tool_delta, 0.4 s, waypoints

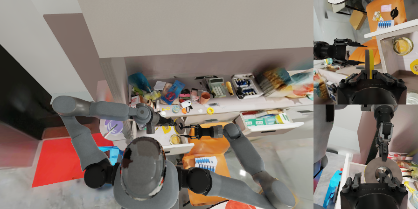R 178 941 365, -96 27 11, 2 -30 95, 45. L 141 916 400, 71 70 11, -70 69 15, 12. Camera 1027, 2 86 52, 100 -2 0

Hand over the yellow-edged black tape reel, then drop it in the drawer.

R499499461494497503501 L508548507499499495488
